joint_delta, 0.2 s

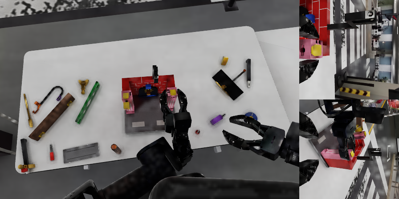R joints 58 -25 -26 -137 -17 9 43, 254 -234 237, 62 63 -47, 72 -70 0, 43. L joints -18 12 -73 -90 29 -2 63, 431 -84 177, 96 -11 -25, -11 -99 0, 43. Camera 141 58 925, 35 -7 -93, -19 -98 0

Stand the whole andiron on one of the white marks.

R500500500500500500500499 L500500500500500500500505
